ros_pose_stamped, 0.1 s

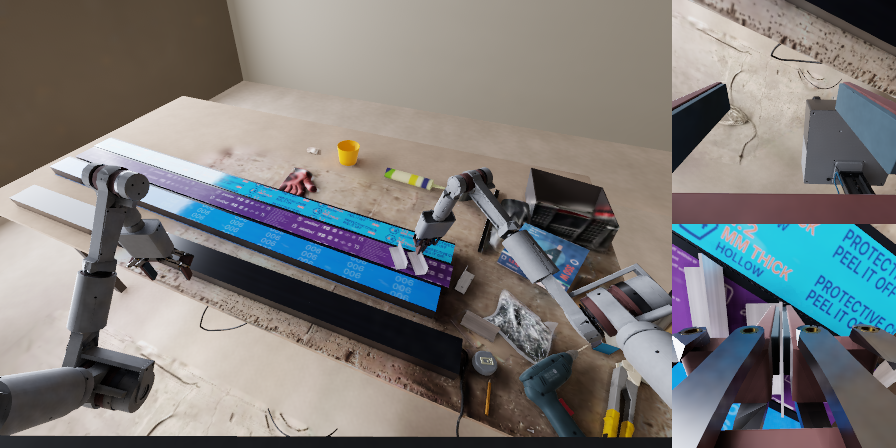R 721 -271 78, 20 3 -98, 13 -99 0, 2. L 533 410 192, 4 1 -100, 1 -100 -1, 78. Base. Camera 114 1 803, 71 0 -71, 0 -100 0
right_pose: {position: {x: 0.7205, y: -0.2707, z: 0.0779}, orientation: {x: -0.993, y: -0.066, z: -0.102, w: 0.007}}
right_gripper: {position: 0.0017}
left_pose: {position: {x: 0.5329, y: 0.4098, z: 0.1917}, orientation: {x: -1.000, y: -0.007, z: -0.020, w: 0.007}}
left_gripper: {position: 0.0782}
base: {forward: 0.0000, left: 0.0000, turn_left: 0.000}

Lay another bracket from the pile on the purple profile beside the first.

right_pose: {position: {x: 0.7207, y: -0.2728, z: 0.0733}, orientation: {x: -0.992, y: -0.066, z: -0.104, w: 0.004}}
right_gripper: {position: 0.0153}
